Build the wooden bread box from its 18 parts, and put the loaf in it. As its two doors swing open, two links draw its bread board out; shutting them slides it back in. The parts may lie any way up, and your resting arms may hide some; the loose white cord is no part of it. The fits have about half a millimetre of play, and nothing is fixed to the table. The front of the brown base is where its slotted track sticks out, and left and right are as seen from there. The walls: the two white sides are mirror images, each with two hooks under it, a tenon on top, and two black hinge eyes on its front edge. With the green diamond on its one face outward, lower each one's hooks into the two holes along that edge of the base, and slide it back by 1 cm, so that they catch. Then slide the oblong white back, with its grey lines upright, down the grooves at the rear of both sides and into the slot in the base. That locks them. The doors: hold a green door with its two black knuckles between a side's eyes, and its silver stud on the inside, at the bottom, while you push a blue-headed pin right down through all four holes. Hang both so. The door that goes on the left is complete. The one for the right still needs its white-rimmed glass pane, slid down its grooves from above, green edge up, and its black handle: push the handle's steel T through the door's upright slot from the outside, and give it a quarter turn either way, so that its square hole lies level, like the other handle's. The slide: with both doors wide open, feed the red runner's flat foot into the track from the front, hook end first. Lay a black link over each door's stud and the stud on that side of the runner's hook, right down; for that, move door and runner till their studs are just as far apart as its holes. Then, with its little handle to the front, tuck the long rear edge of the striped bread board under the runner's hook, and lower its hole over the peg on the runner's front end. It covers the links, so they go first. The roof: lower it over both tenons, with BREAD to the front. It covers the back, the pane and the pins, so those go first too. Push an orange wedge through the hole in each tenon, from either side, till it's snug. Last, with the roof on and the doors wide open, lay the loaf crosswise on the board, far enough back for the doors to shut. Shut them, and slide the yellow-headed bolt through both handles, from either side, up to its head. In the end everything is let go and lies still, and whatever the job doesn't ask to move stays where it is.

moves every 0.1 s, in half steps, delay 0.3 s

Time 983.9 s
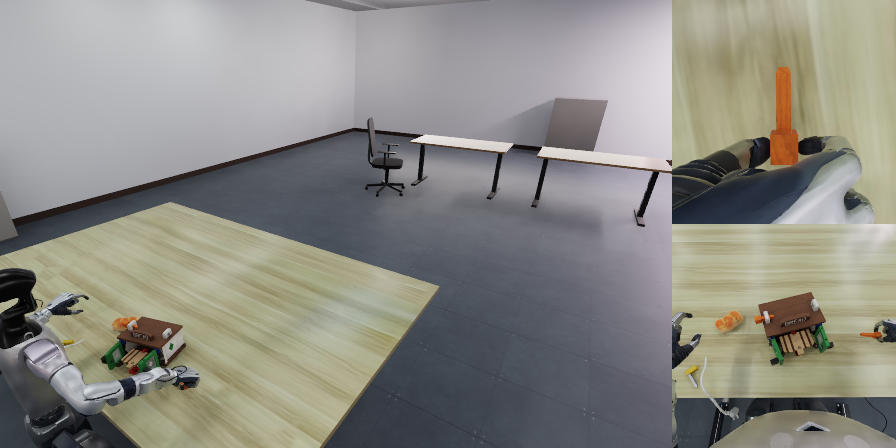C524 R371763488478596516564501577017e339714431 L250725549562561550522425563040e215734474

R469470574501480497490
R472468575501480497490
R474470574501480497490
R475470573501480497490
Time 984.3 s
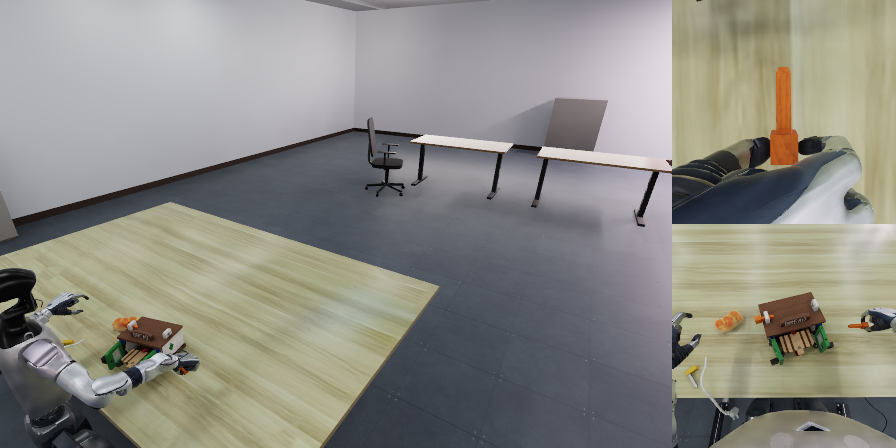C524 R366759499477596514554501584017e340715437 L250725549562561550522425563040e215734474

R474472574501480497490
R475472568501482497490
R485478547502488499490
R487480539503488498490
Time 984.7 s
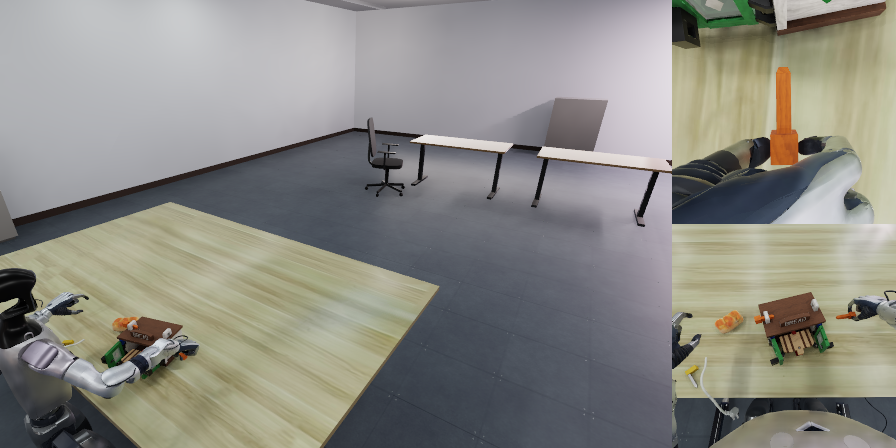C524 R360755514475596510543501590017e341716447 L250725549562561550522425563041e215734474

R489478538503490498490
R485476543505488497490
R490478537502490496490
R492480531503492498490
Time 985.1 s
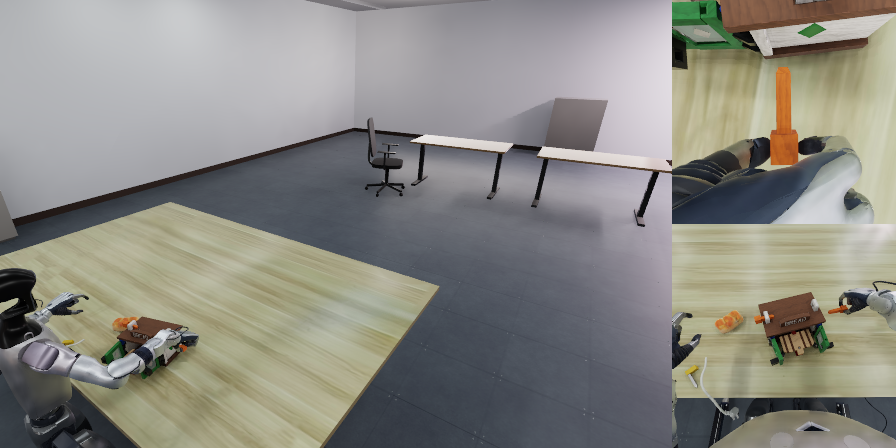C524 R357753521474596508536502593017e341715454 L250725549562561550522425563041e215734474

R494482528503494498490
R495482525503494498490
R493480526505494497490
R493480526505494497490
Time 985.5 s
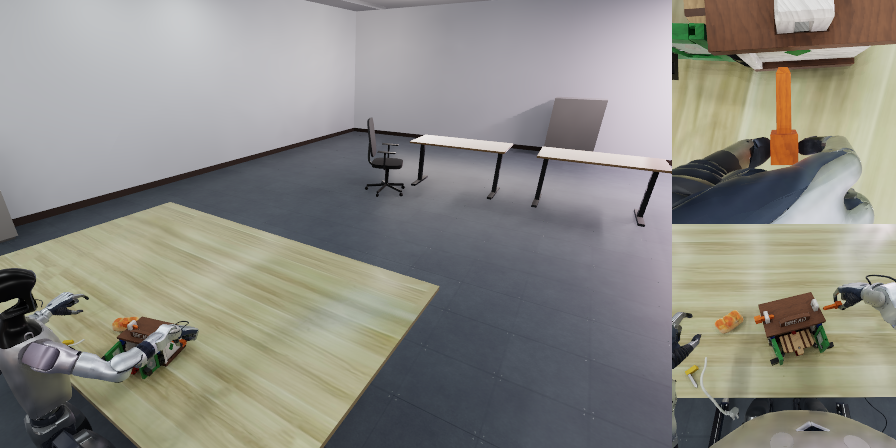C524 R356751525473596507533502594017e341714458 L250725549562561550522425563041e215734474

R492480524505494497490
R494480520505494497490
R497482514505496497490
R499482513
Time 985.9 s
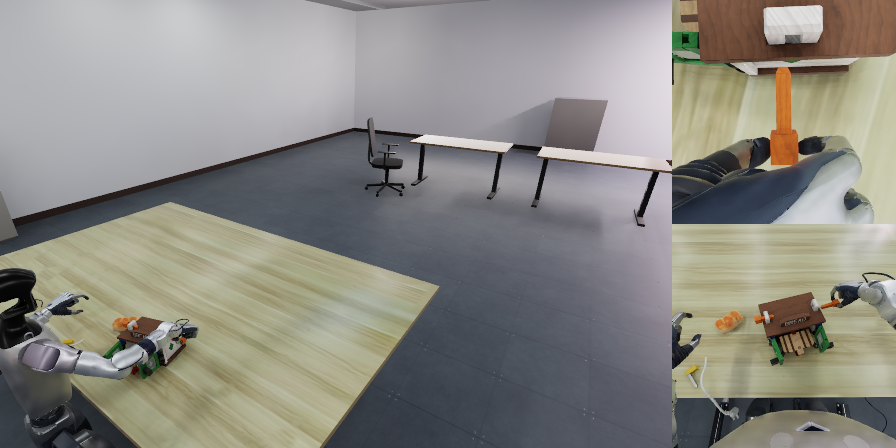C524 R355751527473596506531502595017e340714461 L250725549562561550522425563041e215734474

R499482513
R499482513
R497482514505498497490
R498486511
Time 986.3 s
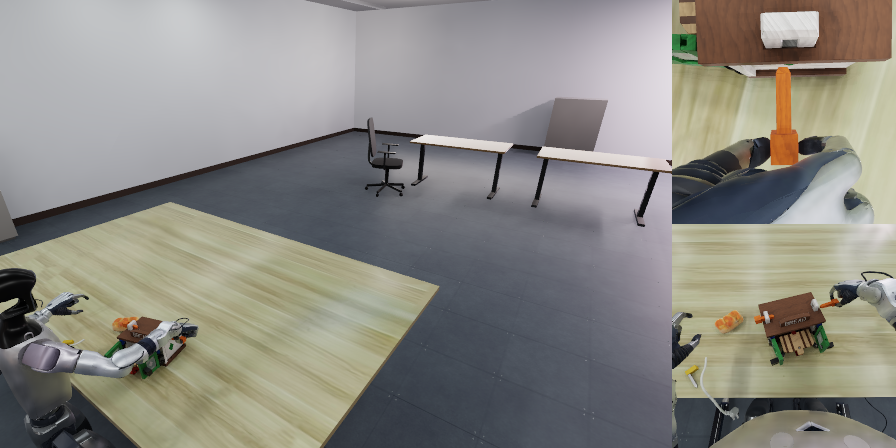C524 R355751528473596506530502595017e340714462 L250725549562561550522425563041e215734474

R497492507
R498494504
R499496503
hold
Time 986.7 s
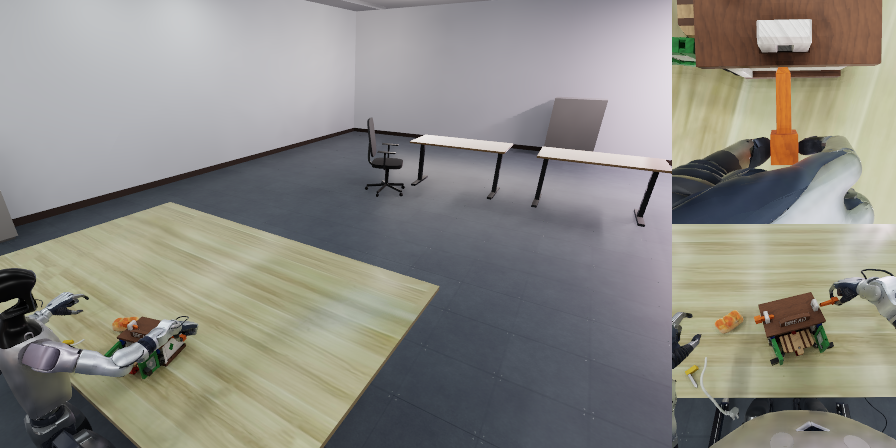C524 R355749529474596507529501596017e340713462 L250725549562561550522425563041e215734474

hold
hold
hold
R497502499
